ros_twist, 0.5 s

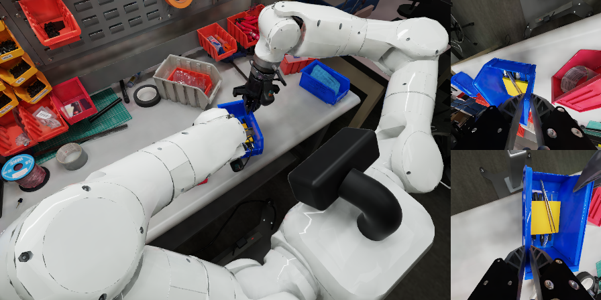R 417 -192 141, 7 16 -98, 40 90 17, 5. L 360 -63 140, 36 -42 -83, 38 88 -28, 7. Camera 20 238 781, 42 -35 -84, -64 -77 -1

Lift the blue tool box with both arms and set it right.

right_twist: {linear: {x: 0.010, y: -0.090, z: 0.002}, angular: {x: 0.00, y: 0.00, z: 0.00}}
right_gripper: {position: 0.000}
left_twist: {linear: {x: 0.010, y: -0.090, z: 0.002}, angular: {x: 0.00, y: 0.00, z: 0.00}}
left_gripper: {position: 0.000}
